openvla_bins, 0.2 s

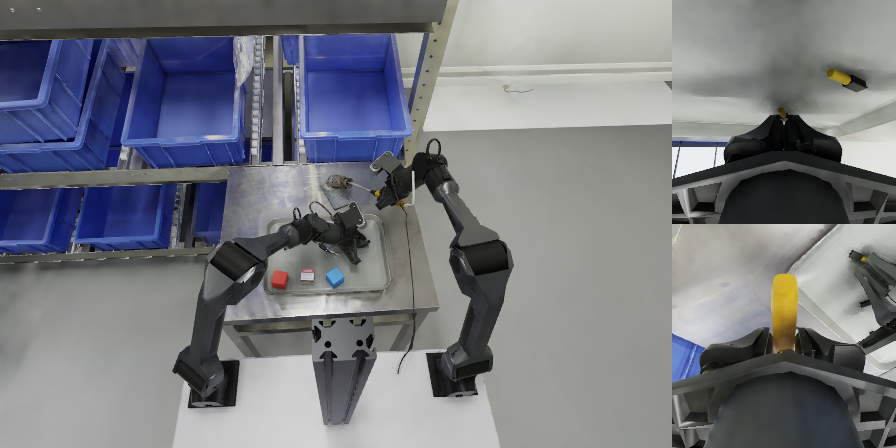R 141 -78 1023, -33 25 91, -67 62 -41, 19. L 77 51 1064, 67 18 72, -31 -81 50, 0. Camera 942, 1 -55 -84

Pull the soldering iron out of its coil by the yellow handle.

144 137 115 127 129 128 0 128 128 128 128 128 128 0
